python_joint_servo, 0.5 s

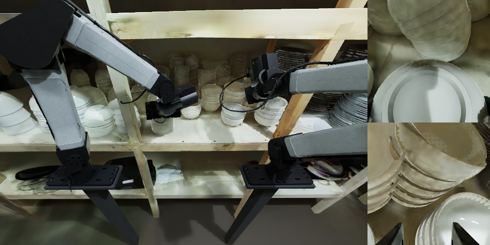R joints 15 52 27 -12 33 -5, 292 -327 155, 79 -35 -50, -15 -90 40, 39. L joints -64 98 57 -39 -52 -72, 255 86 93, 75 25 -61, 25 -96 -8, 87. Camera -256 -4 427, 79 -1 -61, -1 -100 1
right.servo_j([0.258, 0.915, 0.477, -0.205, 0.573, -0.088])
right.gripper.move(0.039)
left.servo_j([-1.119, 1.719, 0.997, -0.675, -0.906, -1.251])
left.gripper.move(0.087)

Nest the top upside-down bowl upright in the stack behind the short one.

right.servo_j([0.409, 0.776, 0.418, -0.273, 0.519, 0.243])
right.gripper.move(0.040)
left.servo_j([-1.175, 1.608, 1.120, -0.729, -0.998, -1.298])
left.gripper.move(0.060)
